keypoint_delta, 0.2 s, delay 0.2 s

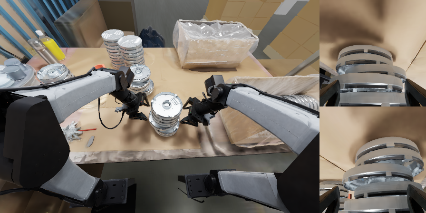R 133 455 245, -55 82 13, -25 -1 -97, 79. L -55 455 258, 56 83 -6, 8 2 100, 79. Camera 548, 2 84 54, 100 -3 0

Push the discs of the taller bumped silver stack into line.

R479501498489499494504498481 L515499495503502498493502490
